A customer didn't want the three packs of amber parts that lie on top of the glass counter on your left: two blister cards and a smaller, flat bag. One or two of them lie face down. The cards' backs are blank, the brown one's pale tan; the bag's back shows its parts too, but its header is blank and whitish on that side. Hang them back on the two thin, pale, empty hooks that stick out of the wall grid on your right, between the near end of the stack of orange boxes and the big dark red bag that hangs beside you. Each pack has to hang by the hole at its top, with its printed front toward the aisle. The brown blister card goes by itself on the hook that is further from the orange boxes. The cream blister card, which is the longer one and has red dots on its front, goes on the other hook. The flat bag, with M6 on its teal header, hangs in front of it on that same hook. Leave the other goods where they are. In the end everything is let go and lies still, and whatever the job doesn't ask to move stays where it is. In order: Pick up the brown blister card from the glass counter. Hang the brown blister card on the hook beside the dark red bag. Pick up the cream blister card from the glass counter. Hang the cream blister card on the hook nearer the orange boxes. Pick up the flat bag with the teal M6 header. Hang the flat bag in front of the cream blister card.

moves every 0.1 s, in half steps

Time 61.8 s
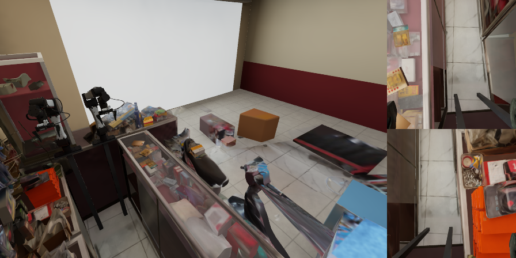C530 R260666504530587461420501440098 L335667566528588461420500441098

L519520511505492504500
L538540522512486508500
L572576540521472516500
L596600551528464520500
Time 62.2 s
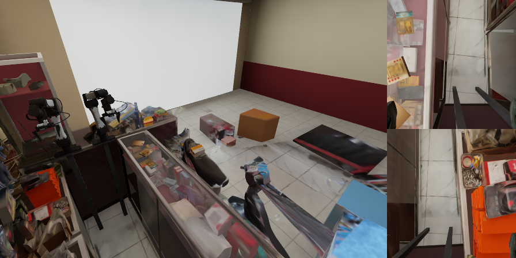C530 R260666504530587461420501440098 L341675570525592470426499433098

L602616569533460524500
L596618579535460525500
L581618592533460524500
L571618599533460524500
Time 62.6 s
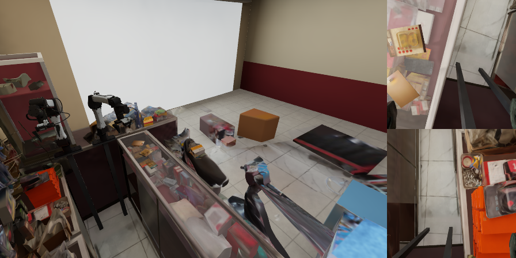C530 R260666504530587461420501440098 L356696583513599493442502418098

L555618611531460528500
L544618615531460528500
L525618622530462529500
L513618625530462531500
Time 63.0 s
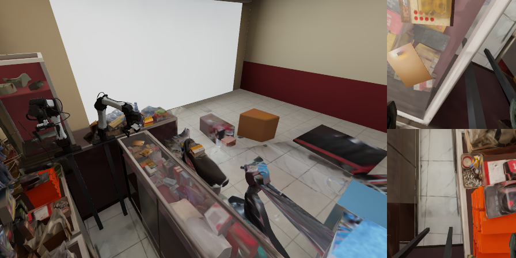C530 R260666504530587461420501440098 L362716601494599510460507409098

L494616627526462534500
L482616626526464534500
L463612624525466536500
L453610621523466537500
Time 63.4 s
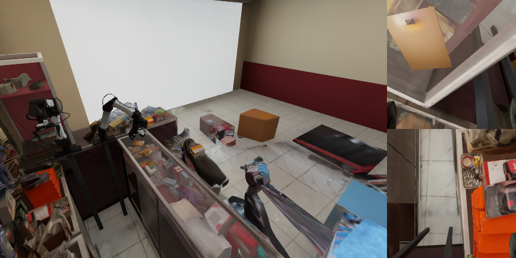C530 R260666504530587461420501440098 L358736621470594518477511403098

L457602599519472531500
L465596576516480523500
L481574542512490512500
L490554522508496506500
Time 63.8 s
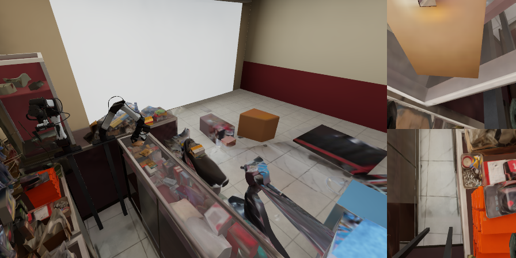C530 R260666504530587461420501440098 L353751632458588520485515402098

L497528512505498503500
L498514508
L498508508
L498508508
L499508506
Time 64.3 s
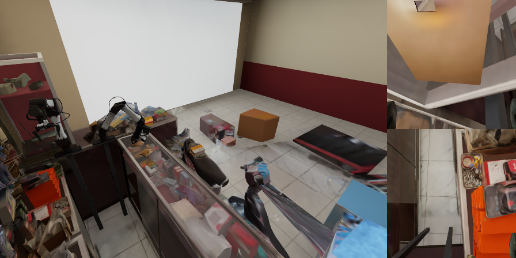C530 R260666504530587461420501440098 L353753633458588521485516402098

L497508505
L497506505
L497502505
hold
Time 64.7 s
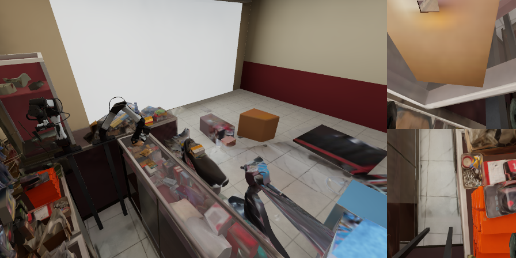C530 R260666504530587461420501440098 L353754633457588521486517402098

hold
hold
hold
L497514507
L491528514499498497500
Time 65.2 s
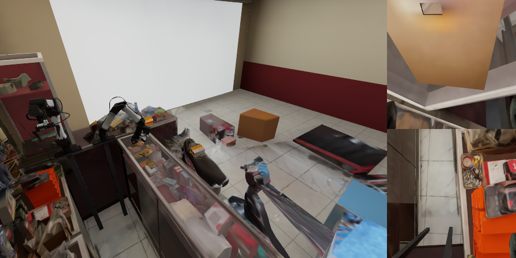C530 R260666504530587461420501440098 L353755634458588522487518402098

L489540515
L489540510
L494540504498504504500
L496538500497504503500
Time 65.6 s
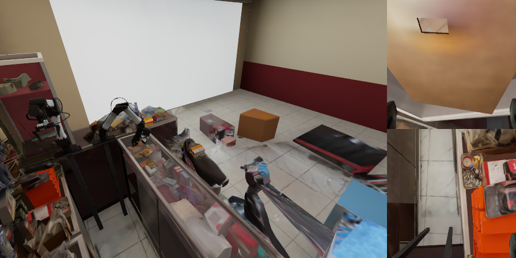C530 R260666504530587461420501440098 L352762636458588521489518402098

L497524507495504502500
L496512514494502504500
L500506515490502502500
L502506514488502501500
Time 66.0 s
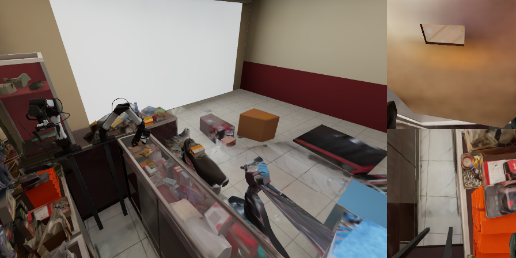C530 R260666504530587461420501440098 L350765638456588519490516402098

L506508507480498500500
L509508500475496497500
L512510497470494497500
L516508494469494497500
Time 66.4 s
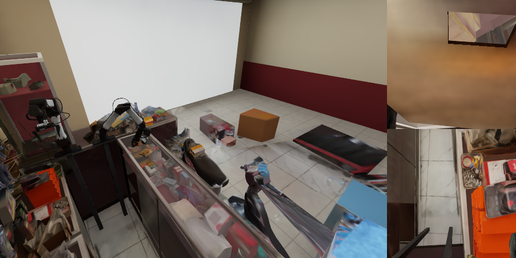C530 R260666504530587461420501440098 L348767640454588508495507400098

L519504493476496495500
L519498493485500495500
L519494493489502495500
L520494494492502494500
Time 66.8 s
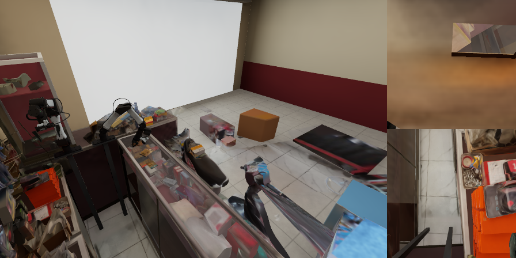C530 R260666504530587461420501440098 L348768640454589503497501400098

L518494495494502495500
L518494495494502495500
L515494496495502497500
L510496498
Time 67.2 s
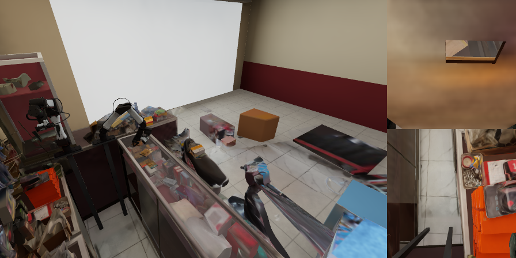C530 R260666504530587461420501440098 L350768639455590501497499400098

L505500498
hold
hold
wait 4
L500500500500500500492
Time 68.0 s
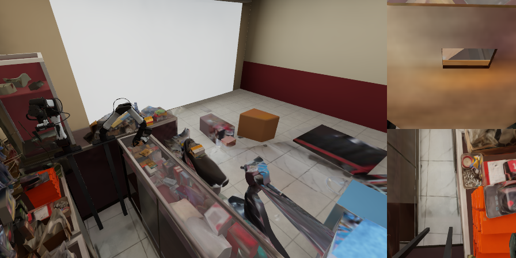C530 R260666504530587461420501440098 L350768639456590500496498400096

L500500500500500500492
L500498500500500500484
L499498502500500500484
L499500502501500498484
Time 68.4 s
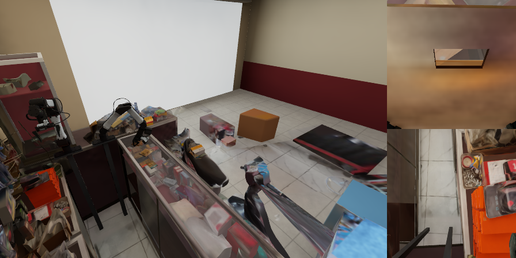C530 R260666504530587461420501440098 L350768639456590500496498400089

L499500502503500499492
L499498502500500500492
L499482502500500500492
L500464500
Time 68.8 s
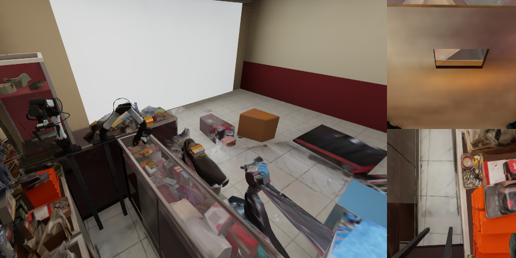C530 R260666504530587461420501440098 L349767639454589499496497400089

R507516503506490501495 L499436488496506498490
R515532507511480501495 L508412477492512494490
R528564515522462501489 L509408432474532490490
R540582523528448502492 L505422383455550488490
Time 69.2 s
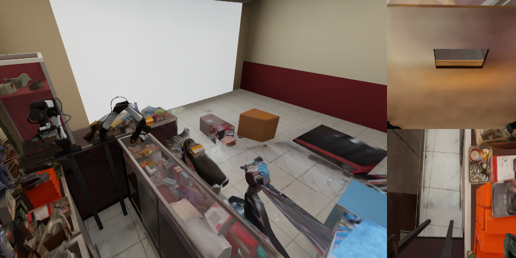C530 R262674506531590471427504432087 L348757634451587497488490401089

R546590525531438499488 L489442341435566492490
R548590529533434495491 L466452321423574500490
R549586538533432486493 L448454322418574502490
R547584546533432480500 L439448322414574500490
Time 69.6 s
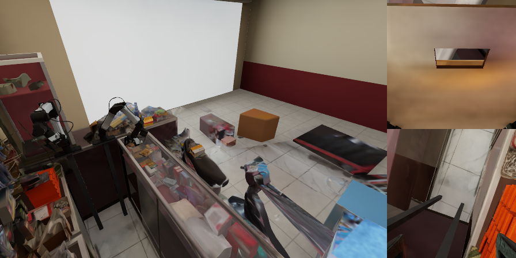C530 R268691510535594501450519416075 L342751608445582487455457422089

R547580555535430472500 L425442327410572500490
R546576558535432468500 L417440332407570501490
R545570565537434458500 L399440341403566504490
R545566569538438451500 L389438350400564507490
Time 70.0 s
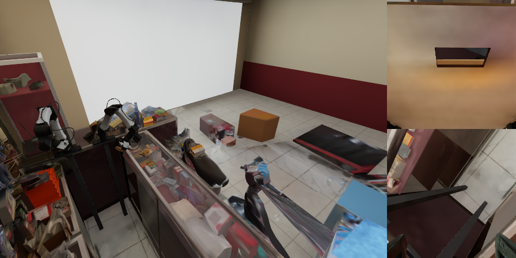C530 R273706519540585534482543412075 L328745583433571478436430468089

R546558576538444441500 L376434359397560508490
R546552581538450432500 L368434366395558509490
R546544583538462418500 L357432381393552512490
R547538583538472407500 L350432391391548516490
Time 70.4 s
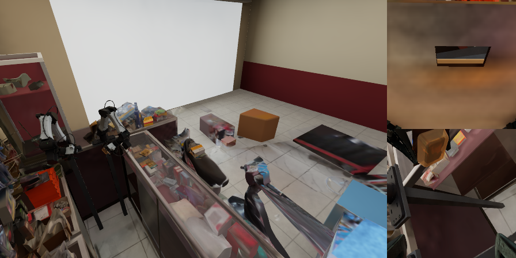C530 R277718533548560564517565426075 L306738565419552475442423526089

R543524568529484412500 L371436412404536517490
R540510551522494420500 L397442428416526514490
R533494524507502442500 L440456453443510509490
R526490505499504460500 L471468471464500507490
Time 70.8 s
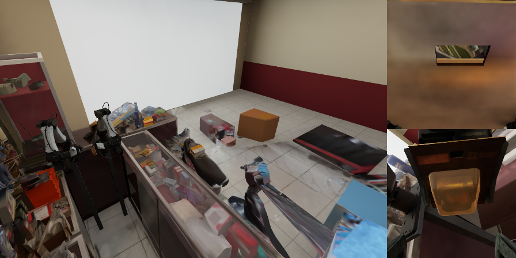C530 R280722542559532574542566438075 L291733555411537474455434560089

R520486496494506475500 L488476483479496503490
R515490496498504486500 L492482490486496502490
R512492499500504491500 L492484494490496502490
R509492500501502494500 L492484494492496503490
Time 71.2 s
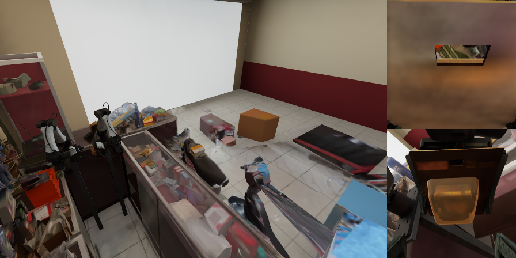C530 R282721541563529572545562436075 L291732554411535471455436562089

R507494499 L494486495493496501490
R504496500 L495488496
L496494498
hold
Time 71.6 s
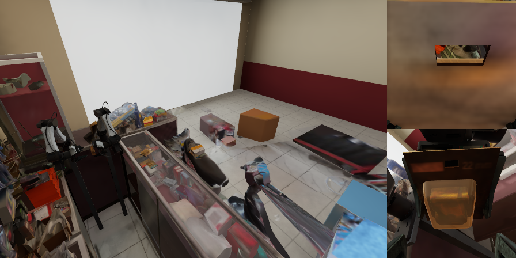C530 R283721542563528572546561436075 L290730554411534468454438563089

hold
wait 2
R512506512497500501500
R526512525496500500500
R532514537496500500500
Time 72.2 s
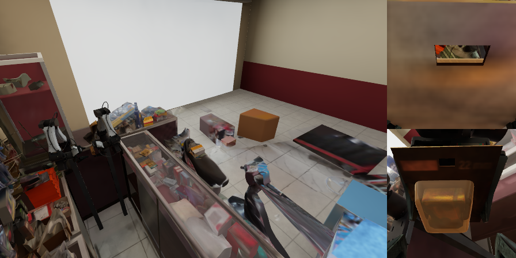C530 R285724544562529573548559435075 L290730554411533469454438563089

R531504538497502501500
R528496530
R524492524502506501500
R519492520504506502500
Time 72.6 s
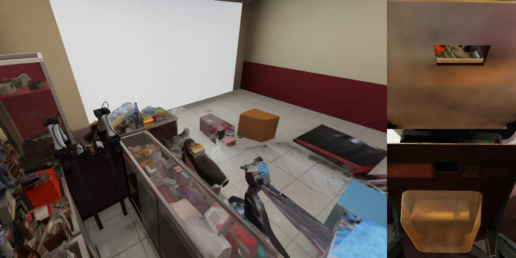C530 R290726549561531573549557434075 L290730554411534468454438564089

R517492516504506502500
R511486509502506501500
R506482505502506501500
R502484501500504500460
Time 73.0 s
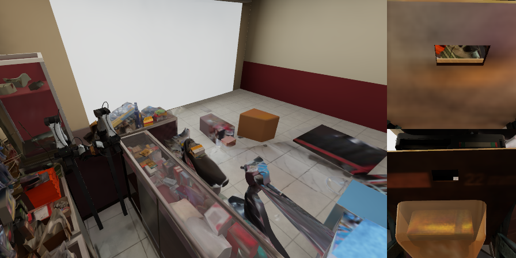C530 R291726551561530573547560435066 L290730553411534468454438564089

R502486501498504499460
R503488497495504496460 L498498504
R503488497495504496460 L498498504
R503488497497502497460
